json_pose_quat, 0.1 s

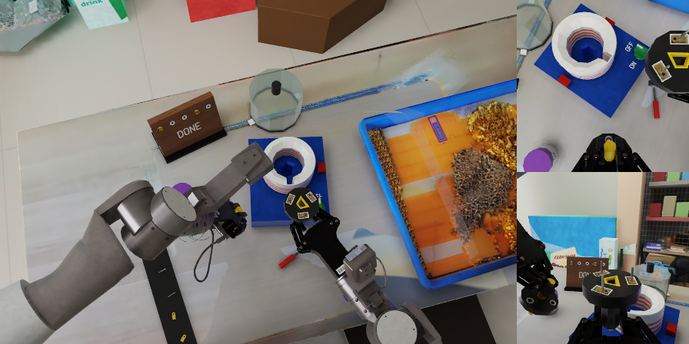R 374 -121 145, 95 31 1, 31 -95 0, 20. L 404 -14 150, 15 -46 -88, -95 -33 0, 13. Camera 160 26 985, 34 -11 -93, -31 -95 0
{"right": {"position": [0.374, -0.121, 0.145], "rotation": [0.112, -0.697, -0.108, -0.700], "gripper": 0.020}, "left": {"position": [0.404, -0.014, 0.150], "rotation": [0.146, 0.789, -0.562, 0.201], "gripper": 0.013}}

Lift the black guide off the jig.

{"right": {"gripper": 0.000}, "left": {"position": [0.408, -0.008, 0.130], "rotation": [0.130, 0.795, -0.563, 0.186], "gripper": 0.000}}
